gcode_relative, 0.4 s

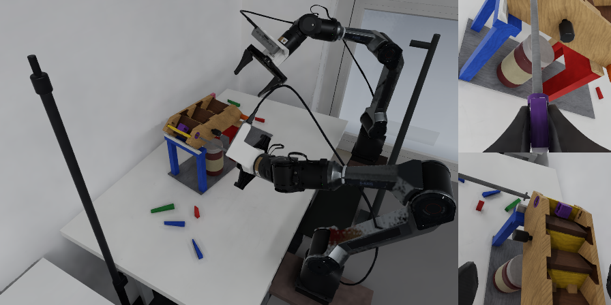R 340 17 348, 42 70 -58, 87 -14 46, 88. L 271 198 223, 73 -50 -47, -12 -77 63, 10. Camera -27 787 775, 38 -68 -63, -87 -49 0

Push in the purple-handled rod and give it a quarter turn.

T1 G91 G1 X0.3 Y-0.6 Z0.1 A-0.1 B0.1 C-0.3 S88.0
T2 G91 G1 X5.3 Y-1.0 Z0.3 A0.0 B0.4 C-0.2 S0.0
